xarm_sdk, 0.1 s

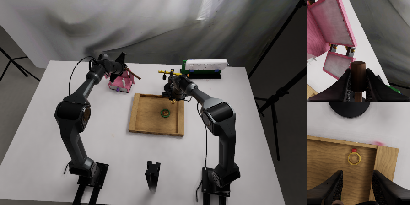R 417 -106 76, 21 3 -98, 9 -100 -1, 37. L 518 187 210, 65 -26 -71, 58 -44 69, 17. Camera -119 -6 930, 51 2 -86, 5 -100 0
right.set_servo_cartesian([416.8, -105.6, 76.1, -179.3, -12.0, 5.0])
right.set_gripper_position(315)
left.set_servo_cartesian([518.4, 187.1, 209.9, 136.0, -7.8, 60.2])
left.set_gripper_position(141)

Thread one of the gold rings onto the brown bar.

right.set_servo_cartesian([420.0, -99.7, 71.2, -179.3, -11.0, 5.1])
right.set_gripper_position(313)
left.set_servo_cartesian([518.4, 187.2, 210.1, 136.0, -7.8, 60.2])
left.set_gripper_position(0)
